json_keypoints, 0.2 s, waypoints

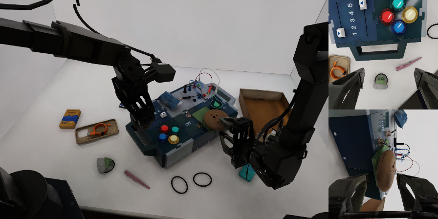R 316 -132 102, 84 44 -32, 28 15 95, 48. L 243 107 190, 13 -9 -99, -81 -59 -5, 70. Camera -95 -9 586, 68 10 -72, 14 -99 0
{"right": {"points": [215.1, -184.6, 140.8, 306.3, -137.2, 70.2, 325.5, -127.0, 134.5]}, "left": {"points": [227.6, 117.2, 308.4, 206.9, 80.0, 187.5, 279.3, 133.1, 192.2]}}

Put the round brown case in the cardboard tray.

{"right": {"points": [215.9, -184.0, 139.0, 313.7, -133.4, 89.8, 320.5, -129.7, 113.4]}, "left": {"points": [227.7, 117.3, 308.4, 207.1, 80.1, 187.5, 279.4, 133.3, 192.3]}}
